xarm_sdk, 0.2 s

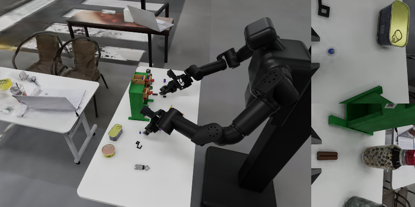R 573 -216 39, 81 10 -58, 13 -99 0, 37. L 580 181 38, 58 -3 -82, -6 -100 0, 33. Camera 330 950 1042, 17 -70 -69, -97 -24 0
right.set_servo_cartesian([572.7, -215.7, 38.6, 179.6, -54.7, 7.6])
right.set_gripper_position(294)
left.set_servo_cartesian([579.7, 180.5, 38.3, -179.8, -35.2, -3.8])
left.set_gripper_position(265)

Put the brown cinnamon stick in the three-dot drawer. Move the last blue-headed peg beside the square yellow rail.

right.set_servo_cartesian([572.7, -215.8, 37.1, 179.7, -54.8, 7.7])
right.set_gripper_position(296)
left.set_servo_cartesian([580.6, 181.8, 39.4, -179.7, -35.3, -3.7])
left.set_gripper_position(269)
